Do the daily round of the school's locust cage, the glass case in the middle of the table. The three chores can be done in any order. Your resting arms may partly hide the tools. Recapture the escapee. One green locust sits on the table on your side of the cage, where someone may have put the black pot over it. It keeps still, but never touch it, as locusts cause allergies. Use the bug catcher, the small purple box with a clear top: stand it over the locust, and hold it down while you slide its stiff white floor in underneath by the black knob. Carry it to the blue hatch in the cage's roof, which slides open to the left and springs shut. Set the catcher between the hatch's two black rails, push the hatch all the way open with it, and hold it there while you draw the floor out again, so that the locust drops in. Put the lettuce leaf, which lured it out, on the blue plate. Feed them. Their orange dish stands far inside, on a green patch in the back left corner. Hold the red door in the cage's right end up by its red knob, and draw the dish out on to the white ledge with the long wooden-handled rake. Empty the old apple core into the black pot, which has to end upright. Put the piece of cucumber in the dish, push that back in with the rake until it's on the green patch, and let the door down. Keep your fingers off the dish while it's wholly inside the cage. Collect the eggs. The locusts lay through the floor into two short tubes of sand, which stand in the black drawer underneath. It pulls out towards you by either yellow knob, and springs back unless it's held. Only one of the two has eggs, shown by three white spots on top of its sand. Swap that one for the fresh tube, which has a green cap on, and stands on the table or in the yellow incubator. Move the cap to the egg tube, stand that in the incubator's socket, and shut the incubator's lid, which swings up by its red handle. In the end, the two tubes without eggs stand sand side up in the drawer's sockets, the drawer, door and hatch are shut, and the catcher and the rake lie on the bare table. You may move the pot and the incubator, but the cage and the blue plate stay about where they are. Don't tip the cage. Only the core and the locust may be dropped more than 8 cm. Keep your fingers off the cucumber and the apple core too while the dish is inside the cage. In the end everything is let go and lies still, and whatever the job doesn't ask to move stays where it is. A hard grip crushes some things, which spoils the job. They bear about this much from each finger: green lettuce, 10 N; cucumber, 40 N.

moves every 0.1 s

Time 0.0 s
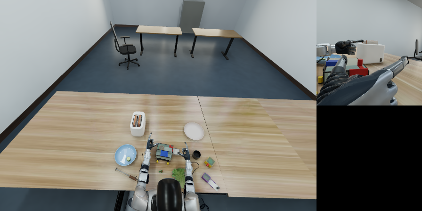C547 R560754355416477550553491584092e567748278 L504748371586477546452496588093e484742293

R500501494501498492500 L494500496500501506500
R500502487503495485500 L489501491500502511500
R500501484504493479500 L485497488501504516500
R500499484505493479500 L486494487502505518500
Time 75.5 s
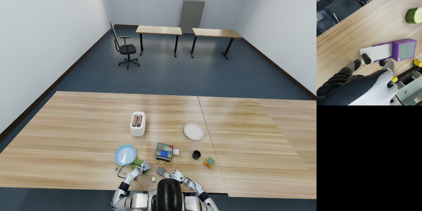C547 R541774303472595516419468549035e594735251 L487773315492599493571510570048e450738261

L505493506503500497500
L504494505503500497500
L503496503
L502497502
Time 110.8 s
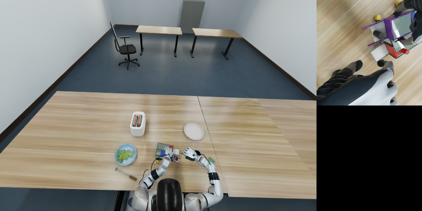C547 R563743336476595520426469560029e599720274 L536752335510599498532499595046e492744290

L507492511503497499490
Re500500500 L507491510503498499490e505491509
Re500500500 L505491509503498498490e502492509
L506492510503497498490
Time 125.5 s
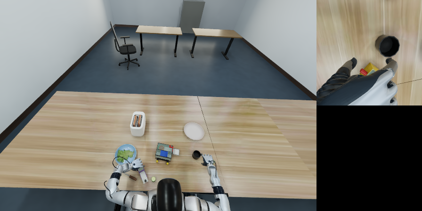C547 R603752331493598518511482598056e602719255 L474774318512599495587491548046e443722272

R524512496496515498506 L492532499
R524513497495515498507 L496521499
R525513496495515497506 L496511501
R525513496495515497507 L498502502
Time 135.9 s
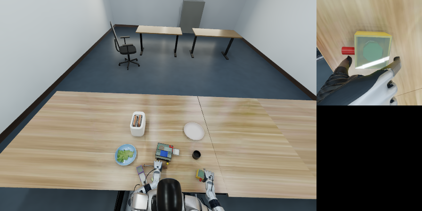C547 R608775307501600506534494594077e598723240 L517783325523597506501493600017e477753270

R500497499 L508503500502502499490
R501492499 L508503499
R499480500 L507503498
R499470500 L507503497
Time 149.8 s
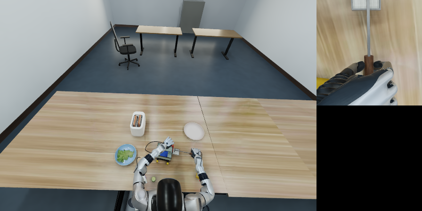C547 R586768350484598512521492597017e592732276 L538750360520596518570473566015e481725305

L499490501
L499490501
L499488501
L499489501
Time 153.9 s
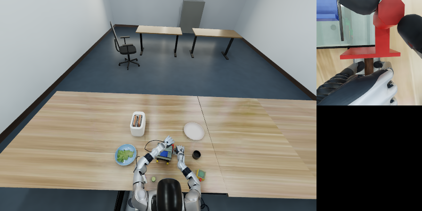C547 R554770356482597513521491597017e575738288 L538746360520596517570474566015e481723306

R528500493499500500490
R528499494
R528498494500500500490
R528498494
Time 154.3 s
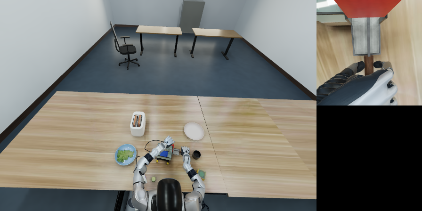C547 R565770354483598512522492597017e582737284 L538746360520596517570474566015e481723306

R528498494500499500490
R528497495
R527498494500499500490
R526498495
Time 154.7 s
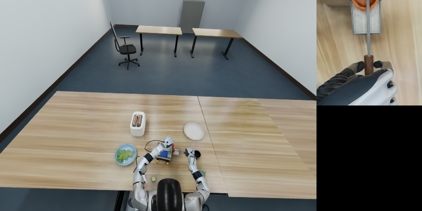C547 R576770352484598512521492597017e587735280 L538746360520596517570474566015e481723306

R519499497
R515499497
R515500497
R513499497
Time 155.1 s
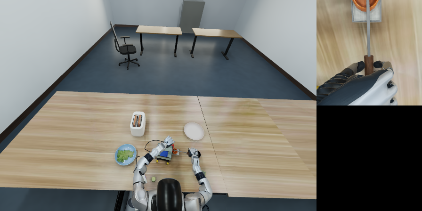C547 R581769351484598512521491597017e590734278 L538746360520596517570474566015e481723306

R510499498
R508500498
R507499499
R504499499
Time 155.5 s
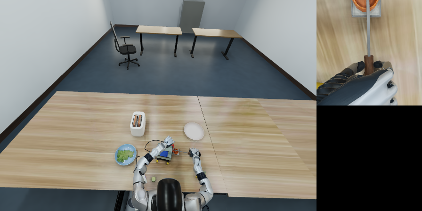C547 R583769350484598512521491597017e591733277 L538746360520596517570474566015e481723306

R502497499
R501495499
R500491499
R501488499
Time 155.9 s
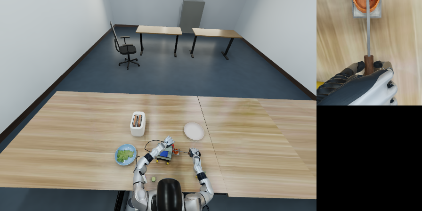C547 R583767350484598512520492598017e591733277 L538746360520596517570474566015e481723306

R502490500
R501494500
R501497500
R501498500
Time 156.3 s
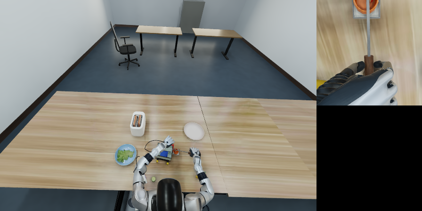C547 R583766350484598512520491598017e591732277 L538746360520596517570474566015e481723306

R501498500
R501498500
hold
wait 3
R501501486
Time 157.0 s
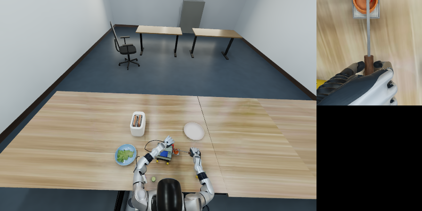C547 R583766350484598512521492597017e592732276 L538746360520596517570474566015e481723306

R502502471
R501504463 L500509500
R498505463501499502490 L500517500
R498504476 L500516499
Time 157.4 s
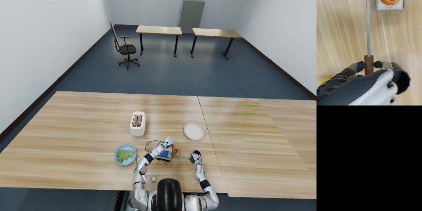C547 R584769337483598510521494598017e595733266 L538748360520596517570474567015e481724306

R499511489 L500518499
R499521497 L500521500
R501533496500500501490 L500523499
R501535497 L500520500
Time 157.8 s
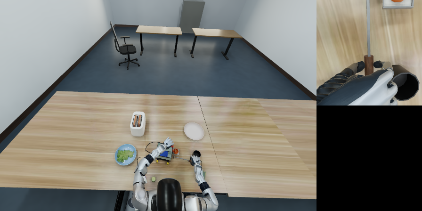C547 R583774336480597513522492597017e594735264 L538754360520596517569473567015e482726305

R501531497 L500515499
R500528497 L500513499
R500519498 L500508499500501501519
R500514497 L500506499500501501519
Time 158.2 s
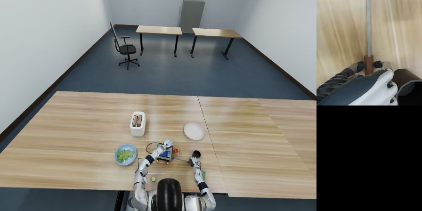C547 R584782336480597512522492597017e592737264 L537757361520596518568473568020e482727304

R500509497 L498491498500500501512
R498506497 L504478492499503500500
R498505497500500500517 L496478484499503499500
R498504498500500500517 L484485480499502499500
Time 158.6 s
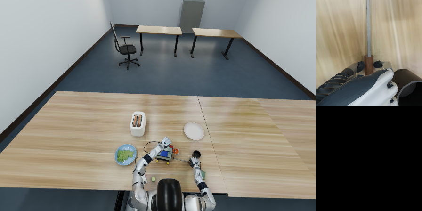C547 R584783336480597513522492597021e592737264 L531752362517597519566474571026e477726304

R498504497499499500512 L478492478500501499500
R499501497 L481495475499502499500
R499498497 L479496475499501498500
R500495498 L474497476499500498500
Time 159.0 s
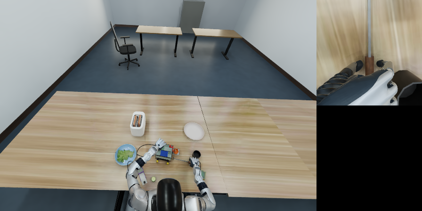C547 R583782335480597512521492597026e592737264 L520750357516597520563475573026e466727299

R500486498 L476497475500500498500
R501477498 L474497477500499499500
R500472498 L474498478500499498500
R493468503500500499507 L474497479500500498505
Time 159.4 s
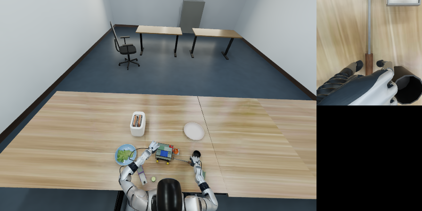C547 R583775335482598512520492598027e594735264 L505750351514597521558475578027e455727290

R487465507500499498507 L474497480500500498505
R484467509499499498505 L479496481500501498500
R478480512499498495513 L492498486500502498500
R472492516498497494512 L503499491499503498500
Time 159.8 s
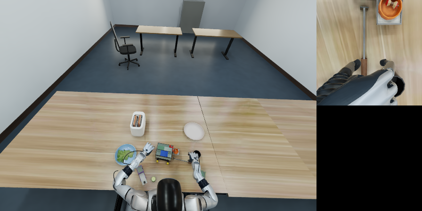C547 R576764340484598511518491598039e594733270 L496748347514596522555474579029e449725284

R468499518497497493506 L508501494499504498500
R469504518496497492513 L506503494499503498500
R472504517497497492513 L506503495499503499500
R475505515497497492507 L506503495499503499500
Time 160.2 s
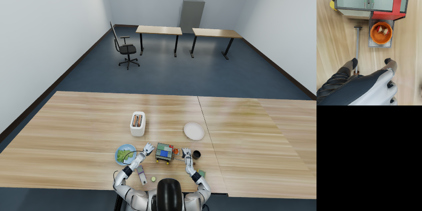C547 R564763347490599509511493599052e587734281 L497748346515596522556473579029e449725283

R481504511497498494500 L505503496499503499500
R485504510498498495511 L503502497
R487503509498499496511 L502501498
R487501509499498496505
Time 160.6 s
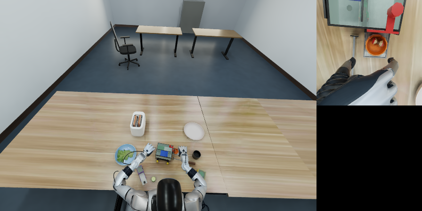C547 R559764351495600506509494599061e583734286 L498749346516596521557473578029e449726283

R490501507499499496500
R492501505500499497500
R492501505
R493500505500499498500
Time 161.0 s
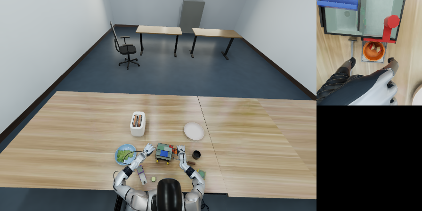C547 R555764353498600505507495600061e579734289 L498749345516596521557473578029e449726283

R492499506
R492499506500499498500
R494499504
R496499502
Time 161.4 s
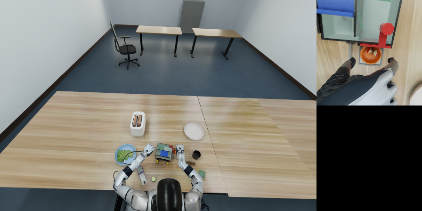C547 R554764354499600505507496600061e578733291 L498749345516596521557473578029e449726283

R498499501
R498499501
R498498501
R498498501
R498499501
hold
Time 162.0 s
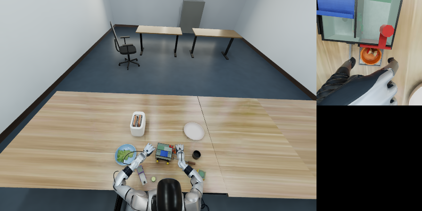C547 R553764354500600505506495600061e577733291 L498749345516596521557473578029e449726283

hold
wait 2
R499506501500499500500
R498510502
R498511502
